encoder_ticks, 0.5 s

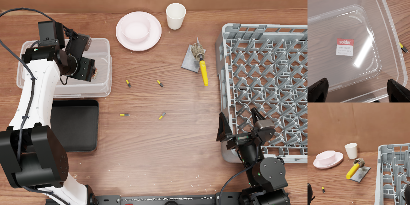R joints 16 1 1 -4 7 9, 242 -201 207, 99 16 -4, 15 -98 -14, 93. L joints 6 104 85 -50 11 21, 426 262 157, 37 -16 -91, -30 -95 5, 63. Camera 33 42 910, 34 0 -94, -2 -100 0
2234,2062,2062,2007,2126,2156,93,2115,3235,3019,1482,2174,2283,63

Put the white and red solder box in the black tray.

2234,2062,2062,2007,2126,2156,93,2098,3425,3186,1422,2115,2333,62
